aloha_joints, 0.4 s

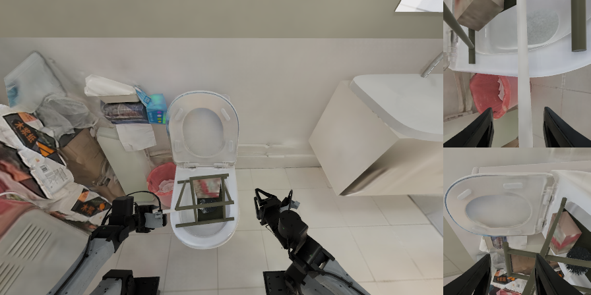R joints 38 32 27 -7 17 98, 249 -182 636, 92 33 -21, -22 0 -97, 45. L joints -3 56 28 -24 21 82, 256 236 487, 56 -38 -74, -81 -8 -57, 49. Camera -57 -24 1250, 67 -4 -74, -4 -100 1
[-0.057, 0.971, 0.490, -0.421, 0.358, 1.433, 0.50, 0.658, 0.564, 0.466, -0.123, 0.302, 1.711, 0.46]

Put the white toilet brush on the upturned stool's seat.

[-0.058, 0.963, 0.504, -0.455, 0.388, 1.451, 0.51, 0.658, 0.564, 0.466, -0.123, 0.302, 1.711, 0.46]
